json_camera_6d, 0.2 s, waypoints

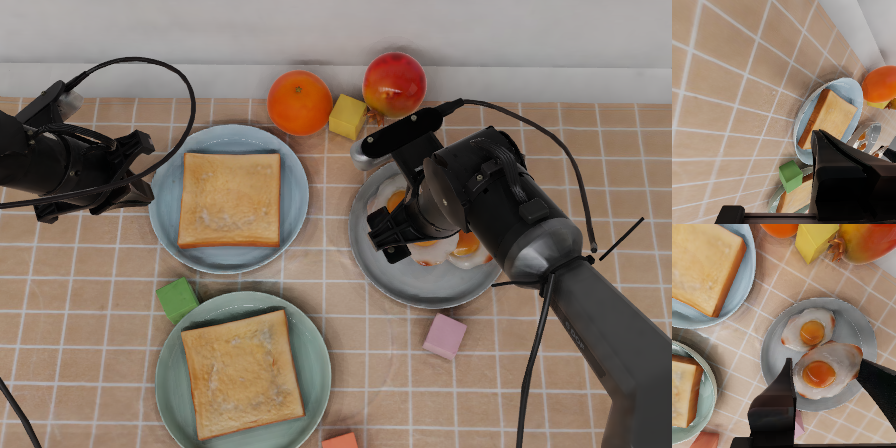R 96 -6 740, -4 14 99, 88 -47 10, 76. L -211 -35 751, 43 15 89, 81 -50 -31, 0. Camera 757, -1 -34 -94
{"right": {"position": [0.096, -0.006, 0.740], "rotation": [-0.482, -0.871, 0.099, 0.875, -0.473, 0.101], "gripper": 0.076}, "left": {"position": [-0.211, -0.035, 0.751], "rotation": [-0.396, -0.856, 0.332, 0.812, -0.495, -0.308], "gripper": 0.000}}

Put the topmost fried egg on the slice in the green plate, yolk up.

{"right": {"position": [0.095, -0.007, 0.738], "rotation": [-0.482, -0.872, 0.086, 0.875, -0.473, 0.108], "gripper": 0.071}, "left": {"position": [-0.211, -0.035, 0.751], "rotation": [-0.396, -0.857, 0.332, 0.812, -0.495, -0.309], "gripper": 0.000}}
